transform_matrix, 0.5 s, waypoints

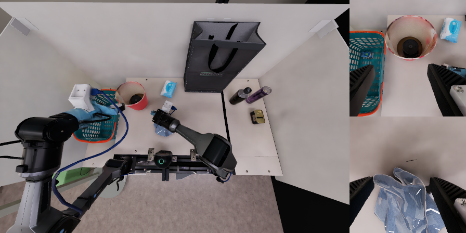R 294 43 30, 27 1 -96, -35 -93 -11, 93. L 285 275 266, 60 0 -80, 0 -100 0, 86. Camera 110 -25 690, 28 0 -96, 1 -100 0
right matrix: 0.898 -0.350 0.268 0.294 -0.367 -0.930 0.014 0.043 0.244 -0.111 -0.963 0.030; gripper: 0.093
left matrix: 0.803 0.000 0.595 0.285 0.000 -1.000 -0.001 0.275 0.595 0.001 -0.803 0.266; gripper: 0.086

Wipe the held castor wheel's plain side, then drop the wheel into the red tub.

right matrix: 0.907 -0.315 0.281 0.303 -0.336 -0.942 0.029 0.022 0.256 -0.121 -0.959 0.105; gripper: 0.086
left matrix: 0.803 0.000 0.595 0.285 0.001 -1.000 -0.001 0.275 0.595 0.002 -0.803 0.266
